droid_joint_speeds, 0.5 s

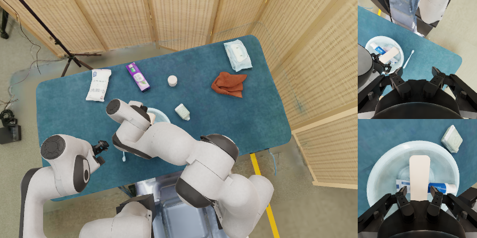R joints 43 28 -1 -110 -5 124 27, 426 115 84, -12 -23 -97, -43 -86 26, 68. L joints -5 -46 15 -158 11 113 108, 304 309 294, 1 0 -100, -47 88 0, 85. Camera 169 -19 1227, 23 -4 -97, -19 -98 0

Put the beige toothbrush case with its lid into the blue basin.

[-0.01, -0.36, 0.01, -0.16, 0.04, -0.07, -0.04, 0.00, 0.00, 0.00, 0.00, 0.00, 0.00, 0.00, 0.00, 0.00]
